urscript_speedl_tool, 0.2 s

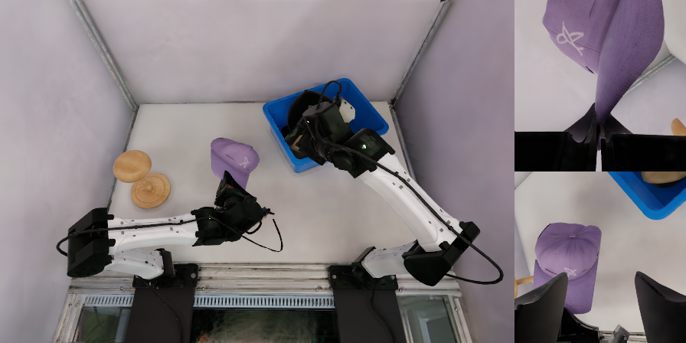R 99 631 464, -17 63 75, 80 53 -27, 65. L -105 733 422, 4 30 95, -59 78 -22, 2. Camera 965, -2 86 51, 100 3 0

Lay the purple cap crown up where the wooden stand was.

speedl(in_tool([0.016, 0.007, -0.010, 0.05, 0.02, -0.04]), a=5) # right
rq_move(67) # right
speedl(in_tool([-0.029, 0.132, 0.033, 0.03, -0.24, -0.70]), a=5) # left
rq_move(255) # left
